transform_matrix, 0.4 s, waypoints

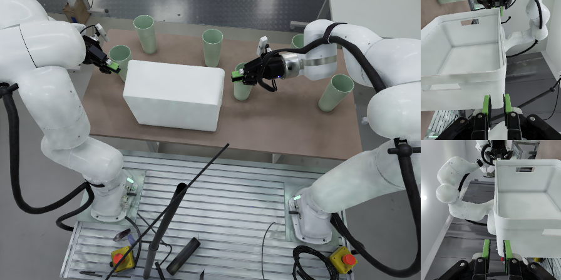R 328 -41 244, -34 94 -3, 9 -1 -100, 19. L 329 387 231, -39 -92 -4, -9 -1 100, 18. Camera -270 2 974, 43 3 -90, 10 -100 2
right matrix: 0.935 0.087 -0.343 0.328 0.345 -0.005 0.939 -0.041 0.080 -0.996 -0.035 0.244; gripper: 0.019
left matrix: 0.918 -0.089 -0.387 0.329 -0.389 -0.008 -0.921 0.387 0.079 0.996 -0.042 0.231; gripper: 0.018

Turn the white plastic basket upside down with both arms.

right matrix: 0.997 0.079 0.007 0.276 -0.006 -0.005 1.000 -0.038 0.079 -0.997 -0.004 0.239; gripper: 0.018
left matrix: 0.996 -0.079 -0.040 0.275 -0.041 -0.001 -0.999 0.383 0.079 0.997 -0.005 0.212
